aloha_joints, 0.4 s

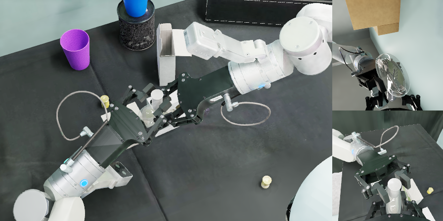R joints 67 45 -78 -99 59 24 27, 443 46 219, 19 85 -50, 98 -22 0, 28. L joints -27 41 49 -81 117 32 49, 443 58 255, 32 -88 34, 94 34 0, 32. Camera 6 207 961, 50 -19 -85, -36 -93 0
[-0.467, 0.708, 0.854, -1.420, 2.039, 0.554, 0.847, 0.46, 1.175, 0.794, -1.355, -1.733, 1.026, 0.417, 0.467, 0.40]

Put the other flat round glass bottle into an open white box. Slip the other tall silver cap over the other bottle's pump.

[-0.435, 0.769, 0.840, -1.444, 1.974, 0.545, 0.889, 0.47, 1.175, 0.798, -1.355, -1.733, 1.026, 0.415, 0.472, 0.00]
